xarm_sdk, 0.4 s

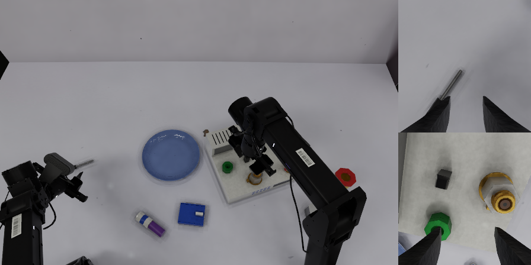R 314 -130 128, 0 1 -100, -81 -58 -1, 49. L 280 371 104, 71 -14 -69, -46 -84 -30, 32. Camera -45 -5 877, 52 2 -85, 2 -100 -1
right.set_servo_cartesian([313.8, -129.6, 127.9, -179.5, 0.3, -54.6])
right.set_gripper_position(475)
left.set_servo_cartesian([280.5, 371.1, 104.4, -156.7, -41.1, -44.7])
left.set_gripper_position(314)

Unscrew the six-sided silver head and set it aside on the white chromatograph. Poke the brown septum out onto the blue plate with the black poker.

right.set_servo_cartesian([297.1, -162.4, 114.1, -179.9, 0.4, -96.5])
right.set_gripper_position(485)
left.set_servo_cartesian([307.7, 441.9, 70.6, -176.7, -39.8, -60.7])
